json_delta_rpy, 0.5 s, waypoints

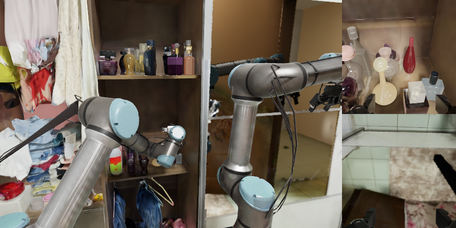R 265 -899 417, 48 0 -88, -2 100 -1, 88. L 579 -192 151, 81 -3 -59, -6 -100 -3, 88. Camera -554 53 634, 95 -22 -22, -23 -97 0

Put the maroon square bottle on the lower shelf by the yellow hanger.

{"right": {"rotation": {"roll": -0.1, "pitch": 0.0, "yaw": 0.0}}, "left": {"position": {"x": 10.3, "y": -22.8, "z": -83.3}, "rotation": {"roll": -2.2, "pitch": -5.8, "yaw": 3.2}}}
